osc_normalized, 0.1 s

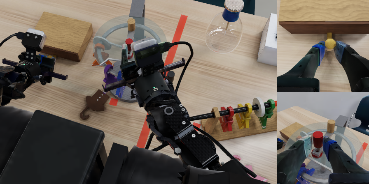R 332 65 211, 77 61 -17, 62 -78 1, 14. L 343 298 24, 75 2 -67, 2 -100 0, 15. Camera -49 -77 800, 43 14 -89, 31 -95 0

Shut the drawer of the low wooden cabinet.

[0.001, 0.000, -0.008, 0.000, 0.000, 0.000, 1.00, 0.000, 0.000, 0.000, 0.000, 0.000, 0.000, 1.00]
